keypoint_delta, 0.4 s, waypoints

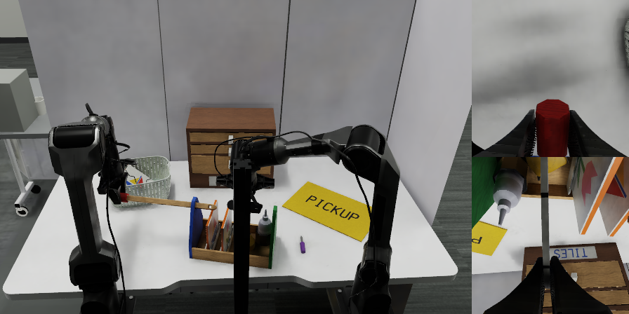R 27 683 899, 4 85 53, -100 0 8, 4. L -328 733 946, 8 100 -2, 18 0 98, 25. Camera 870, 0 54 84, 100 0 0

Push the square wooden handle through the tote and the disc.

R499499500497501501506501500 L538500491495500480504500529
